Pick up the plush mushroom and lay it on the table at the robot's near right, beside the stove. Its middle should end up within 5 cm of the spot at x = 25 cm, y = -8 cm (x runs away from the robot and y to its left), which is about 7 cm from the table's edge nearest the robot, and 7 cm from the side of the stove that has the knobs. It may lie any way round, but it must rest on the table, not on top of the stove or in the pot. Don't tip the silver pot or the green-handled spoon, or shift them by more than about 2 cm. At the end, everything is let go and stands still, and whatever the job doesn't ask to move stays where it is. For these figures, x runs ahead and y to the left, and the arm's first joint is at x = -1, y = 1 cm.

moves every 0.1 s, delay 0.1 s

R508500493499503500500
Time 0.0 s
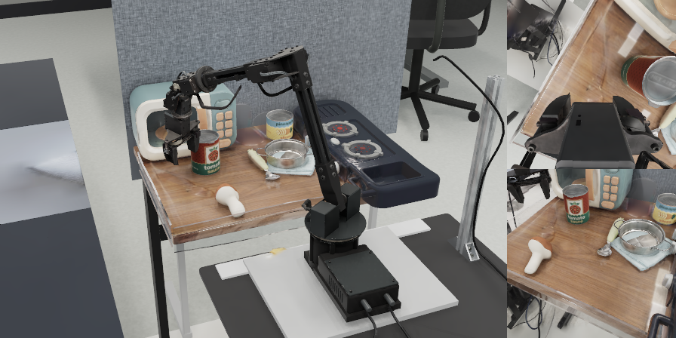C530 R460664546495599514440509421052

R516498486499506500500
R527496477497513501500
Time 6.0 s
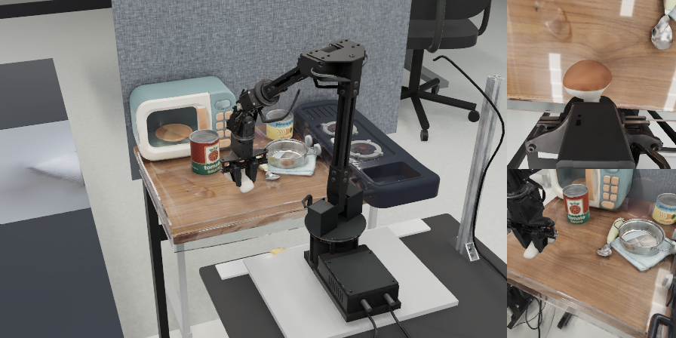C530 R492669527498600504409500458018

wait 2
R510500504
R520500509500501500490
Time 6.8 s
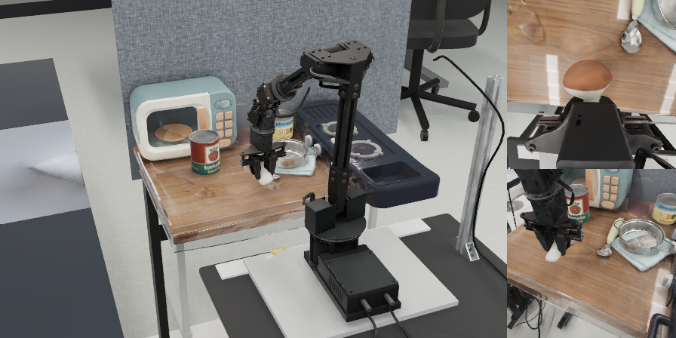C530 R506668534498600506410500457018

R559508525499510500490
R559516524499510500490
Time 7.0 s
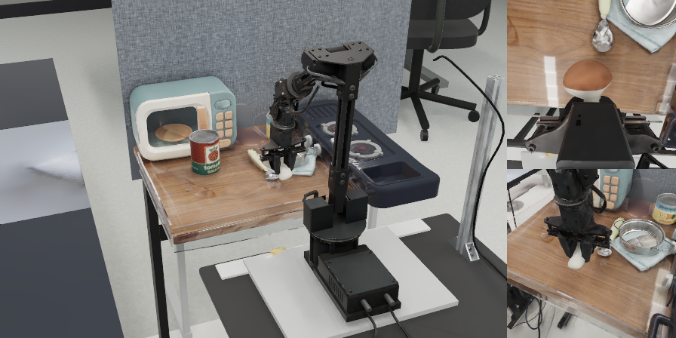C530 R514667537498600507409501459018

R545526518499508500490
R532535512499507500490
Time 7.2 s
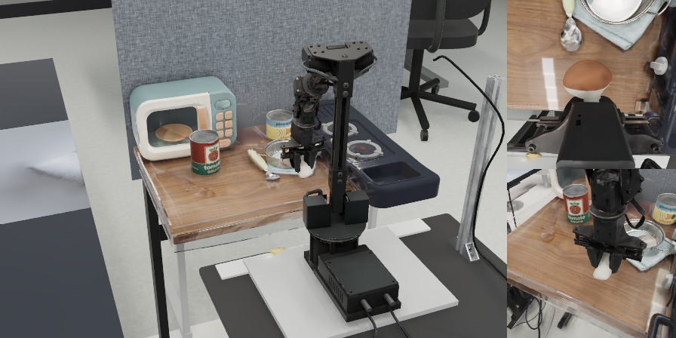C530 R527671543498600507407501464018

R517534505498504500490
R509530501498502500490
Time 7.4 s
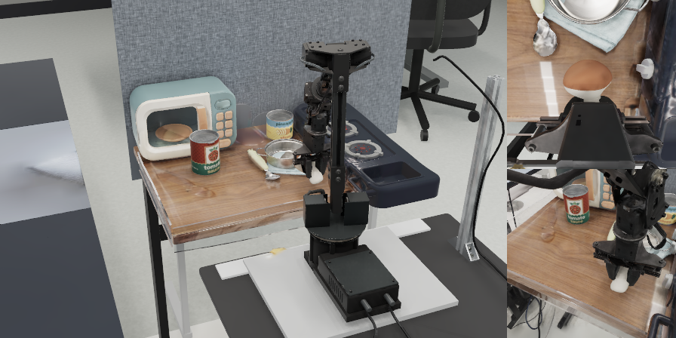C530 R530677545498600508406501467018

R503521499
R501514497
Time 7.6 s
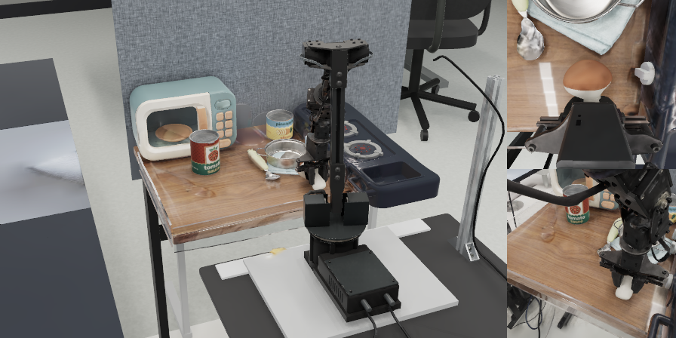C530 R531680546498600508406501467018

R500508497
R500505498
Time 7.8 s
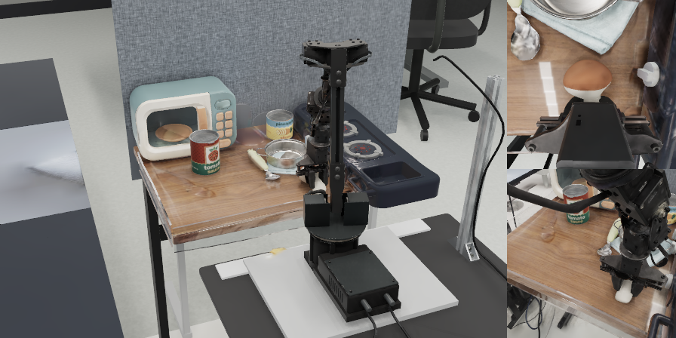C530 R531682545498600508406501467018

R500504498
R500503498
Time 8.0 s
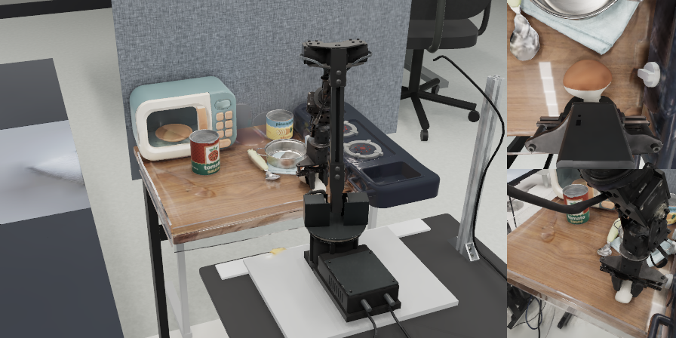C530 R531682545498600507406501467018

R500503498
R500503498
R500503498
R500502498
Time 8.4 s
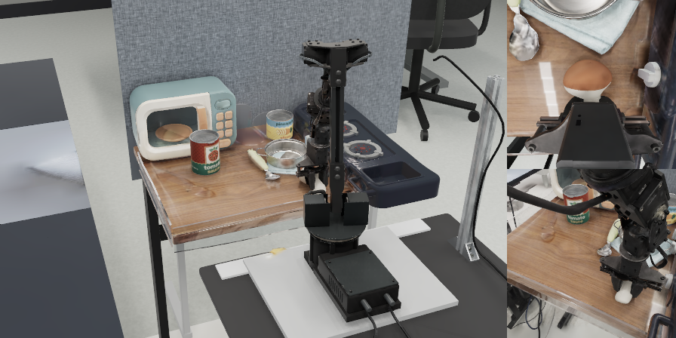C530 R531682545498600508406501467018

R500502499
hold
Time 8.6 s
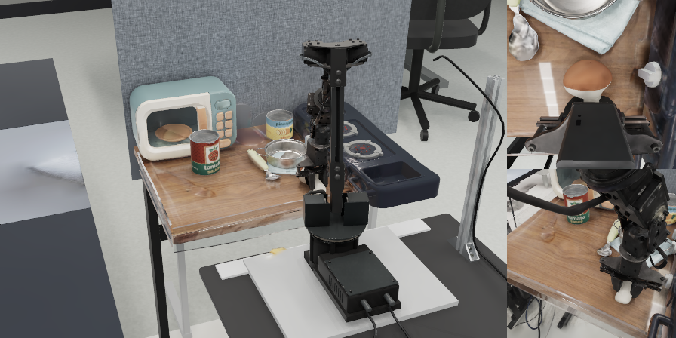C530 R531683545498600508406501467018

hold
R500500500500500500535
R500501499499500500535
R500501499499500500527
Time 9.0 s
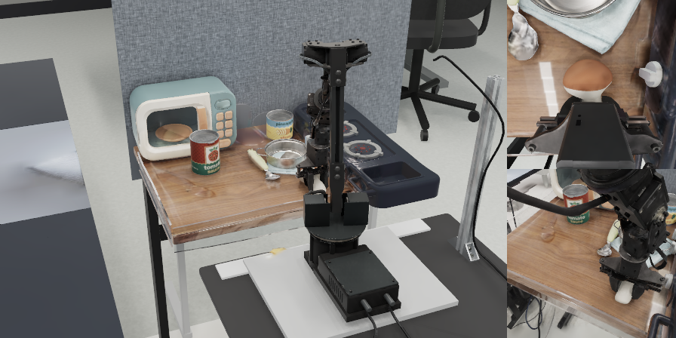C530 R531684545498600506406501467044

R500498501501500500507
R500498501
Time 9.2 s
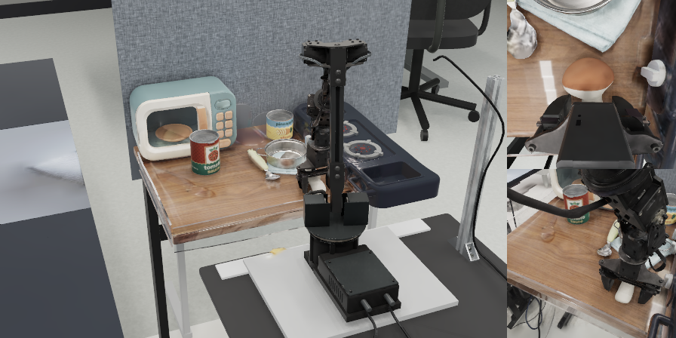C530 R531684545498600506406500467051

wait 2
R500490500
R500481499
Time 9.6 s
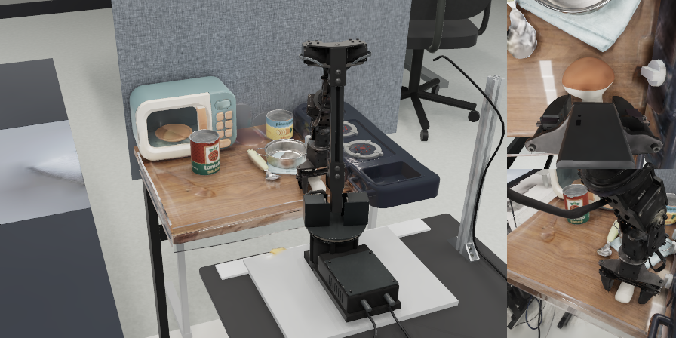C530 R531684544498600505406500467051

R501468499
R501457501
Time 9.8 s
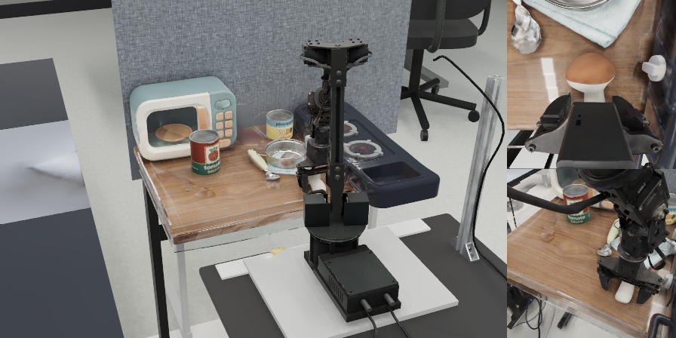C530 R531679542497600502406498467051

R502457503
R502461502503501500500
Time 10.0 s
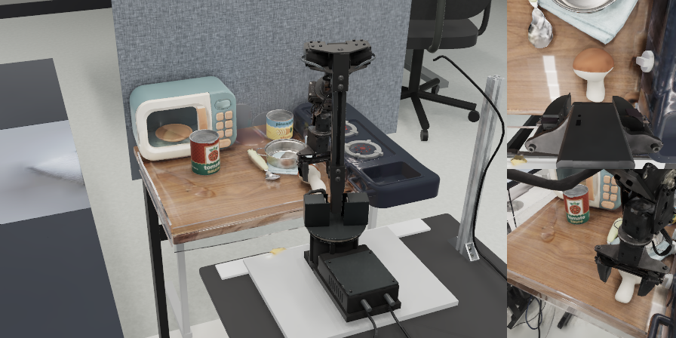C530 R531671543497600503406498465051

R502477502
R501490503
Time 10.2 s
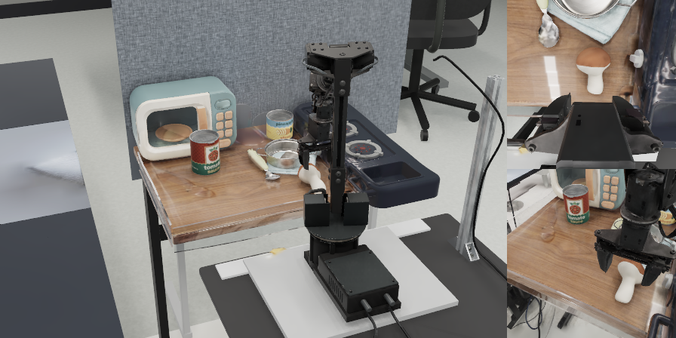C530 R531666543497600505406498466051

R500497502
R501498502
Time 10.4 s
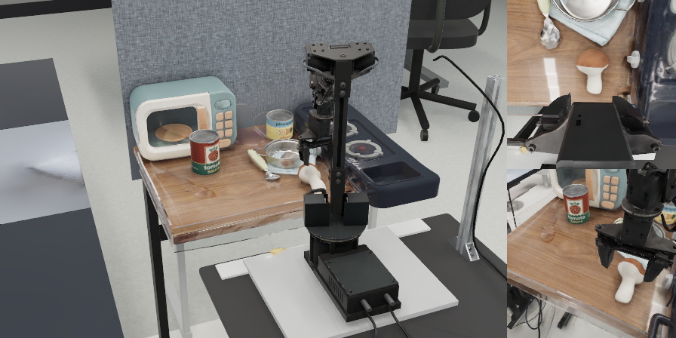C530 R531665543497600505406498466051

R501498501
hold
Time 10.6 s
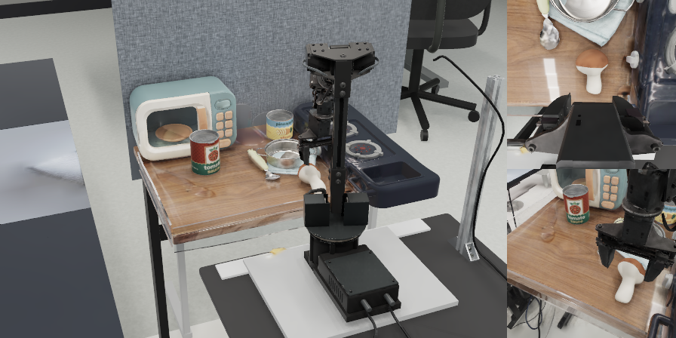C530 R531665543497600505406499466051

hold
hold
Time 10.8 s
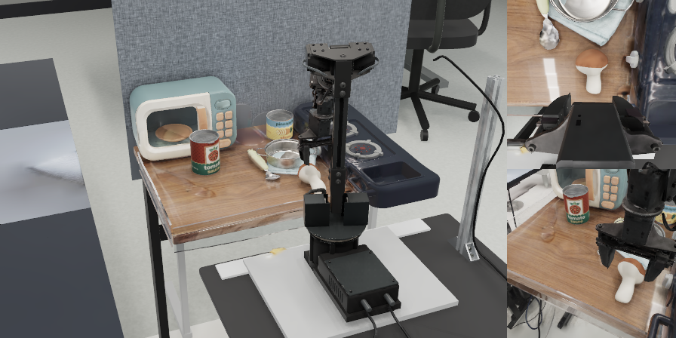C530 R531665543497600505406499466051

hold
hold
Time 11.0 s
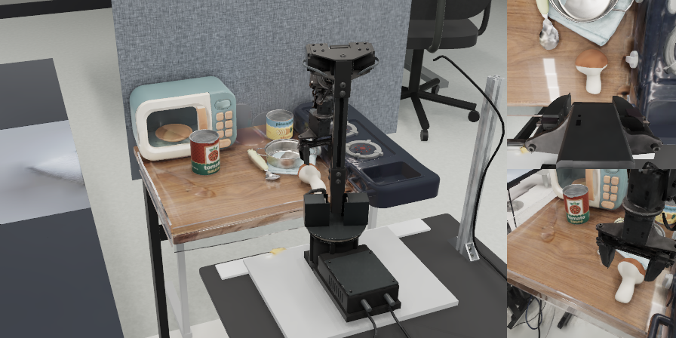C530 R531665543497600505406499466051

hold
hold
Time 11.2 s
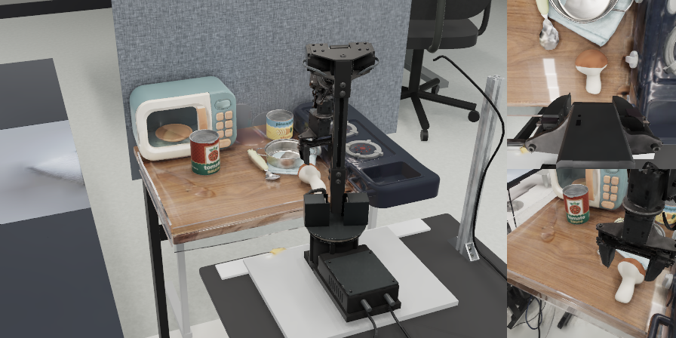C530 R531665543497600505406499466051

hold
hold
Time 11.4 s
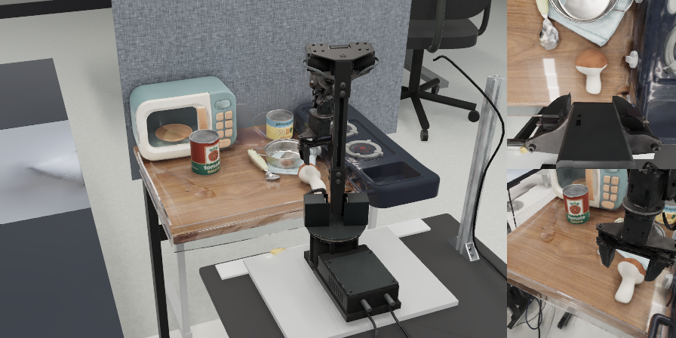C530 R531665543497600505406499466051

hold
hold
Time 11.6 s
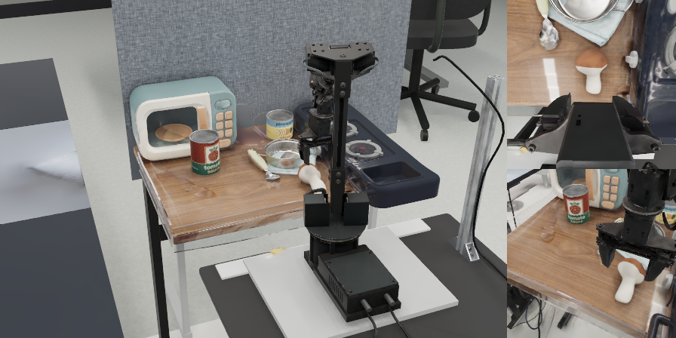C530 R531665543497600505406499466051

hold
